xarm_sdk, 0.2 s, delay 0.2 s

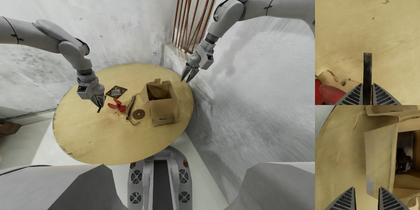R 566 -172 242, 9 25 -96, -8 97 24, 36. L 429 401 139, -3 16 -99, -10 98 17, 12. Base. Head 0 50. Camera 44 25 598, 64 -1 -77, -1 -100 1
right.set_servo_cartesian([565.7, -172.0, 241.9, 165.9, 6.2, -176.6])
right.set_gripper_position(256)
left.set_servo_cartesian([429.0, 400.7, 138.9, 170.4, -0.8, -174.1])
left.set_gripper_position(82)
base.move(0.0, 0.0, 0.0)
head.move(0.0, 50.4)

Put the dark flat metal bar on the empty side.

right.set_servo_cartesian([565.6, -172.0, 241.8, 165.9, 6.2, -176.6])
right.set_gripper_position(258)
left.set_servo_cartesian([401.8, 503.4, 134.5, 164.2, -0.6, -171.5])
left.set_gripper_position(34)
